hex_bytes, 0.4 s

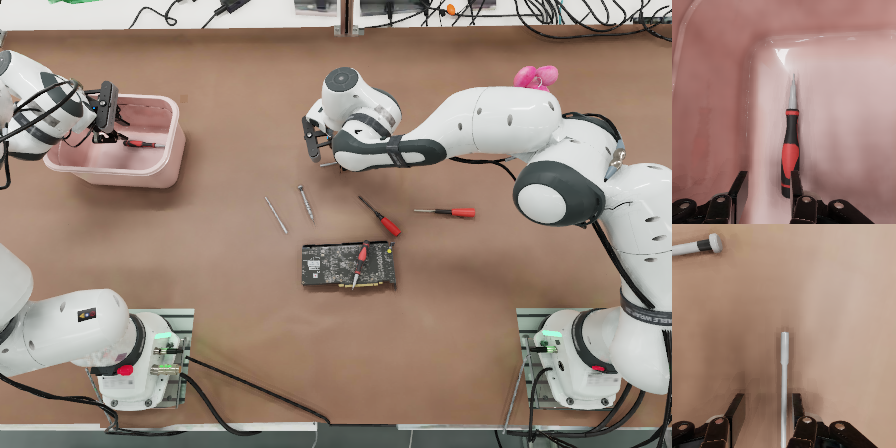R 9 1031 536, 1 100 -3, -21 3 98, 39. L -611 980 611, 19 97 17, -5 19 -98, 34. Camera 1051, -1 95 32, 100 1 0

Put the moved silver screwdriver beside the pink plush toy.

80080080C7F77FC8038AA95679F43B7F77F67D06F8
